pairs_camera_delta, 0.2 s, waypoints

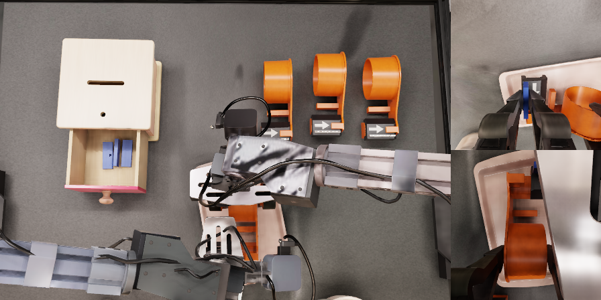R 28 86 755, 6 33 94, -100 3 5, 47. L -7 182 748, 7 14 99, -2 -99 14, 6. Camera 833, 2 -16 -99

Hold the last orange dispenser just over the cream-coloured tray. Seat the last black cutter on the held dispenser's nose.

R: grip=-45 | L: position x=+0 y=+3 z=+7 rotation rx=+0.2 ry=-0.1 rz=+0.0 grip=-6
